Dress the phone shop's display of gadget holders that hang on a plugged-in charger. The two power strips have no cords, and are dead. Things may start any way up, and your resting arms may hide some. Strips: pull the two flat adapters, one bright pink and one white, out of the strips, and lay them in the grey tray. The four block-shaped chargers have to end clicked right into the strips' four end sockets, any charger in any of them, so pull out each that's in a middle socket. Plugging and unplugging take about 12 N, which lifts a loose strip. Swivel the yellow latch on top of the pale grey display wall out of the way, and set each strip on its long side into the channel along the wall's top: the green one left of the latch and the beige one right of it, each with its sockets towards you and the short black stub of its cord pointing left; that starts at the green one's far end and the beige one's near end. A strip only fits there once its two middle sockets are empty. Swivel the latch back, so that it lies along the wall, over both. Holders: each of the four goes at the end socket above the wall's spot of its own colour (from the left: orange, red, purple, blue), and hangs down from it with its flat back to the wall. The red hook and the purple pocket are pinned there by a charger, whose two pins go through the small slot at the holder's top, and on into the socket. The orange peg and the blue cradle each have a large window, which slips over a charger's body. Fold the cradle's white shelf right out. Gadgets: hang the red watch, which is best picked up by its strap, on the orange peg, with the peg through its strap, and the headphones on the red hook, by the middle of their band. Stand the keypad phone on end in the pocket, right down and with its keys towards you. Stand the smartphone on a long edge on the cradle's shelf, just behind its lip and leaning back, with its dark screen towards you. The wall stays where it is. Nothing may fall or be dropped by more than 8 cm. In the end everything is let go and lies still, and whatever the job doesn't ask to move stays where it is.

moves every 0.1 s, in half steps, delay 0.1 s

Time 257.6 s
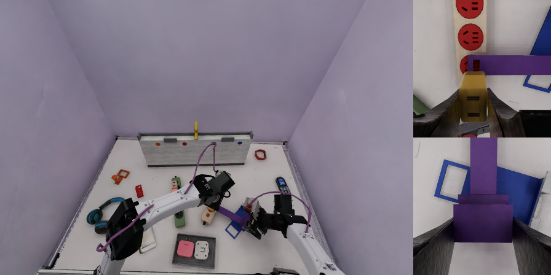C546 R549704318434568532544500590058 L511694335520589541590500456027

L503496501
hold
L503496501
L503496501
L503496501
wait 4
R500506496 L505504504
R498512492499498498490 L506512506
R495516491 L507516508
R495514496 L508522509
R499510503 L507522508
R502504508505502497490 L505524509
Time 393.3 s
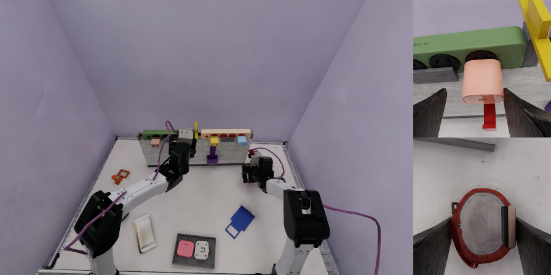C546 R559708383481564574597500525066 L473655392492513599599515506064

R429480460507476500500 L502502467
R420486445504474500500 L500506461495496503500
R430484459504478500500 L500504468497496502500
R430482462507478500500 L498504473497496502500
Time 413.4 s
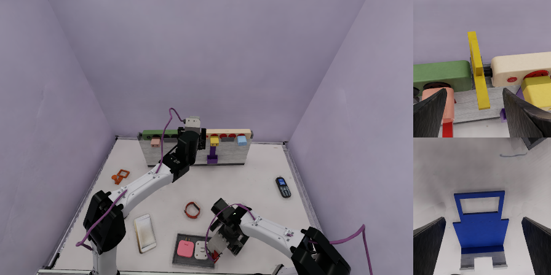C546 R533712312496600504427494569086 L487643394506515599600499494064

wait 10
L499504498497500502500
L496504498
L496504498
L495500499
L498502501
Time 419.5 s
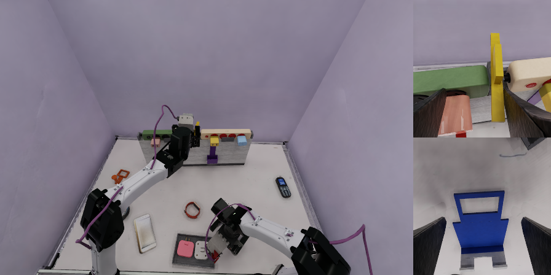C546 R533712312495600504427494569083 L481645399508518598600498492065

R502524492493496492500 L417492520503470505500
R503526494493498492500 L417492520503470505500
R501526495493498492500 L418492522503470505500
R500526496494496494500 L417492520503470505500
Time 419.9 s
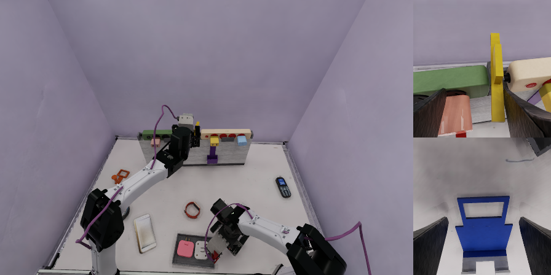C546 R533714311498600501427498569080 L481645399508518598600498492065

R498524497494496494500 L419492519503470505500
R497518499 L420492521503470505500
R497514499 L418492522503470505500
R496510500 L419492519503470505500
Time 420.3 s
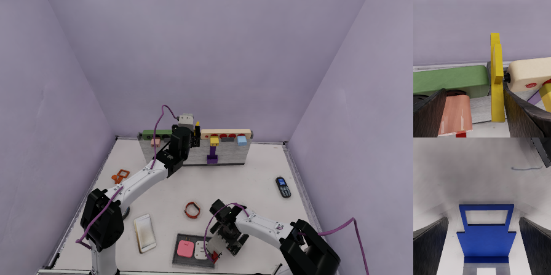C546 R534716311500600499427501569080 L481645399508518598600498492065

R497508499 L419492519505470504500
R496508498 L419492519503470505500
R498508497 L420492521503470505500
R498508497 L418492522503470505500
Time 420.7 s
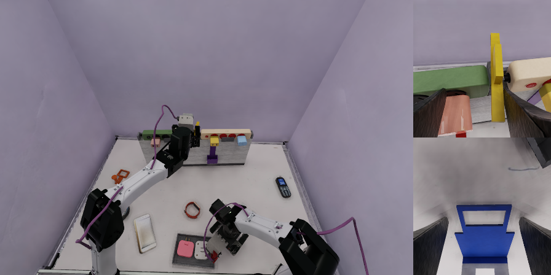C546 R533717311500600499427501569080 L481645399508518598600498492065

R499506498 L419492519503470505500
L417492520503470505500
L418492522503470505500
R501504497 L420492521503470505500
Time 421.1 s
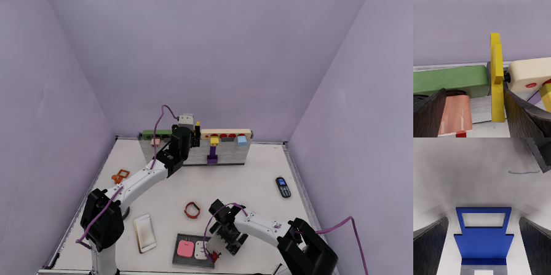C546 R533717311500600499427501568080 L481645399508518598600498492065

R502502496 L419492519503470505500
R502502496 L420492521503470505500
R502502496 L419492519503470505500
R501502497 L417492520503470505500
R501502497500500500460 L417492520503470505500
R501502497500500500460 L420492521503470505500
R502502496500502500460 L420492521503470505500
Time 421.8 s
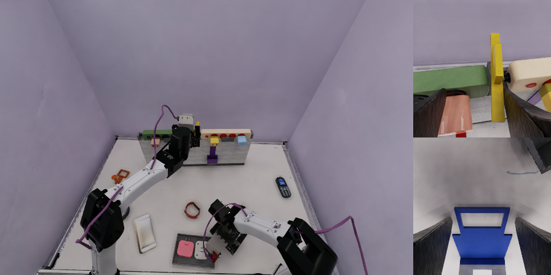C546 R533717311501600499426501567063 L481645399508518598600498492065

R504502495498502501460 L417492520503470505500
R504502495498502501460 L419492519503470505500
R504502495497502499460 L420492521503470505500
R504502495 L420492521503470505500
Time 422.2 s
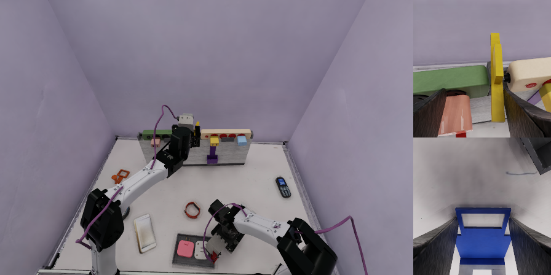C546 R532717311501600500426501567056 L481645399508518598600498492065

R504502495 L417492520503470505500
R504502495 L419492519503470505500
R504502495 L417492520503470505500
R504502495 L418492522503470505500
R504502495 L420492521505470504500
R504502495 L419492519503470505500
R504502495 L419492519503470505500
R502502496 L419492519503470505500
R502502496 L417492520503470505500
R502502496 L419492519503470505500
R502502496 L418492522503470505500
R501502495 L418488510503470505500
R501502495 L418486499503470505500
R501502495 L423480471503472505500
R502502496 L424474445503472505500
R502502496 L442470423503474505500
R502502496 L461460412502478508500
R501502495 L462460434505478509500
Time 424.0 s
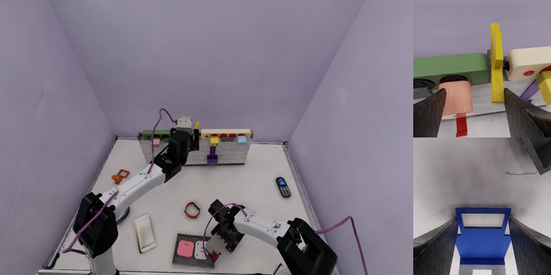C546 R532717311501600500426501567056 L481645392508519598600496493065

R501502495 L488470456504486507500
R501502495 L517484474503494505500
R502502496 L525498483501500506500
R502502496 L535502501501504506500
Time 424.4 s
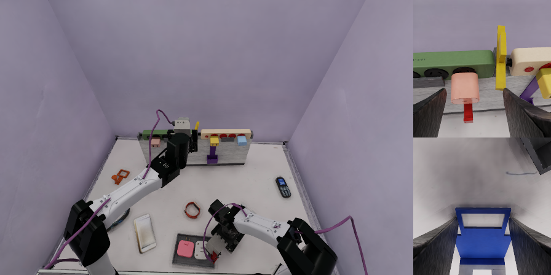C546 R532717311501600500426501567056 L479640387503517599600497498065

R502502496 L534502519
R502502496 L529504527502502503500
R501502495 L523510528
R501502495 L514510524
